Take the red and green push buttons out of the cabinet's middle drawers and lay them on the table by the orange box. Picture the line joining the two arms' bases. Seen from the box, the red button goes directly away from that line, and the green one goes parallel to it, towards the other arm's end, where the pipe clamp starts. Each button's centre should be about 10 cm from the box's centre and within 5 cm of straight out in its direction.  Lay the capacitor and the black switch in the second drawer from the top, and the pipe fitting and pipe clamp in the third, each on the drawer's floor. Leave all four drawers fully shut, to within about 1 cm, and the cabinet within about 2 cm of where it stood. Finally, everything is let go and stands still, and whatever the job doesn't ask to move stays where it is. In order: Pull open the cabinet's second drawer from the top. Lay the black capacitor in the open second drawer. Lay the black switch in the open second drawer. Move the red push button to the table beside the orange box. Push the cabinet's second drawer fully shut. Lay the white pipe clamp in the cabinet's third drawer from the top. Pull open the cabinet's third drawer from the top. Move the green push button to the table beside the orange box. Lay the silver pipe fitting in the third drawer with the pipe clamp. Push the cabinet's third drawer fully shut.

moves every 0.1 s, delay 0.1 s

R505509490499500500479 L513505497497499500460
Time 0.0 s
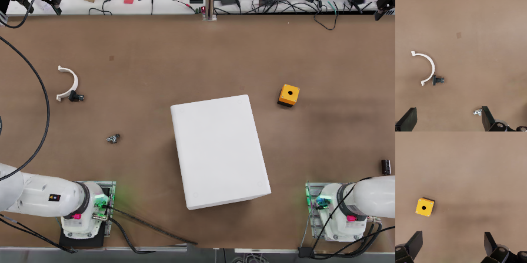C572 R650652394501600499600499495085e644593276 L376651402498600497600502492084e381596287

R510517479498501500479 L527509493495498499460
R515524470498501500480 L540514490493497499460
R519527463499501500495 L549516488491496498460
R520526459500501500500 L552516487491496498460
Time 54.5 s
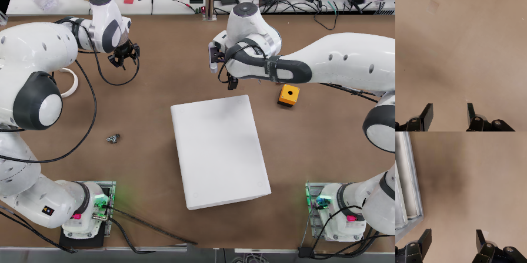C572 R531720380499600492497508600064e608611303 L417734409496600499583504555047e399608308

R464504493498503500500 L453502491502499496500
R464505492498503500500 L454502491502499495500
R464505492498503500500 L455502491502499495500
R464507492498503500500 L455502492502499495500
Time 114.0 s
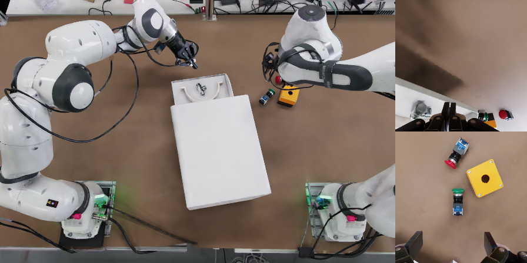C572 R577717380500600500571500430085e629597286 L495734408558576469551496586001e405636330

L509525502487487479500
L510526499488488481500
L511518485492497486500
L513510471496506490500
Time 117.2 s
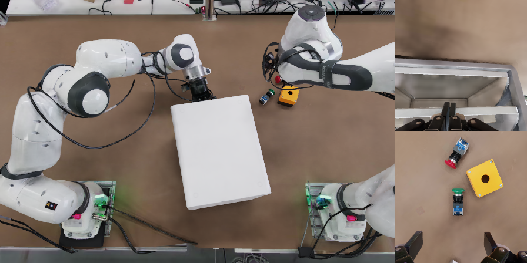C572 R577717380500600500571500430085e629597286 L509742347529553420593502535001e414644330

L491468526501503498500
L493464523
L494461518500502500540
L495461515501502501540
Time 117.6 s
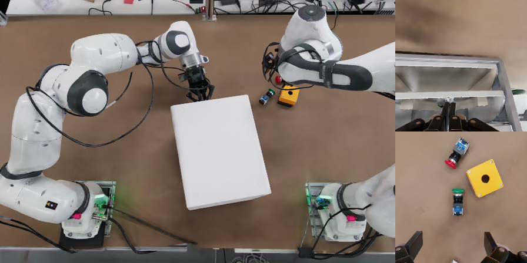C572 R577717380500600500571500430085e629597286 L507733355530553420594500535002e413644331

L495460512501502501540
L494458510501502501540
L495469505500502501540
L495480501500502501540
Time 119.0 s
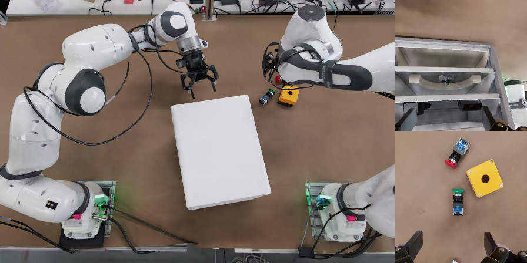C572 R577717380500600500571500430085e629597286 L506718361529553420594500534085e412643331

L499500498
L498500498
L498500499
L498500499
L498500499
L498500499
L498500499
L498500499
L498500498
L498501498
L498501498
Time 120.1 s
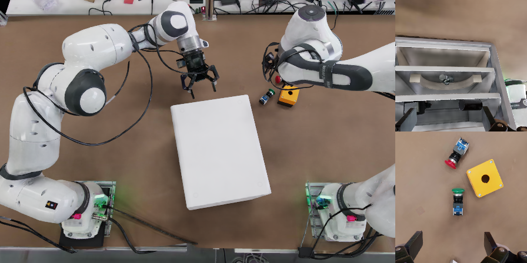C572 R577717380500600500571500430085e629597286 L506718361528553420594500533085e412643330

L498501499
L499502499
hold
hold
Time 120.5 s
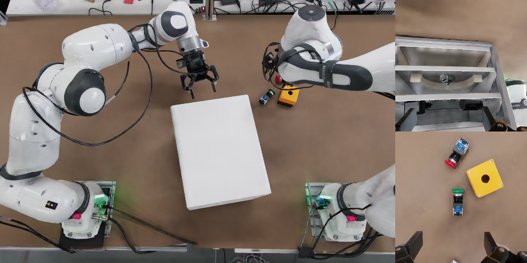C572 R577717380500600500571500430085e629597286 L505717361528553420594500533085e412642330

hold
hold
hold
hold
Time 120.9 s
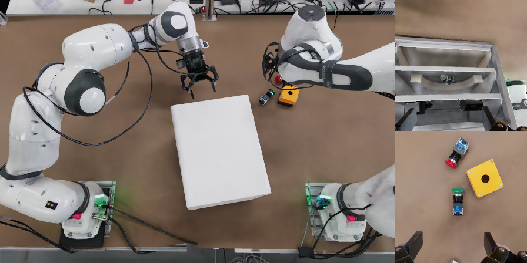C572 R577717380500600500571500430085e629597286 L505718360528553420594500533085e412642330

hold
hold
hold
hold
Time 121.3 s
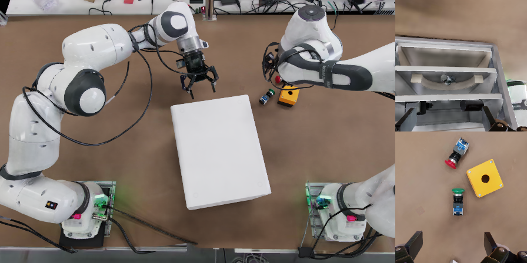C572 R577717380500600500571500430085e629597286 L505718360528553420594500533085e412642330

hold
hold
hold
hold
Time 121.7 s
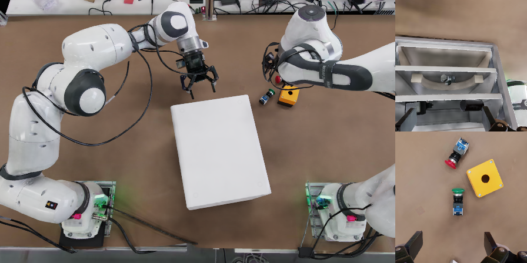C572 R577717380500600500571500430085e629597286 L505718360528553420594501533085e412642330

done
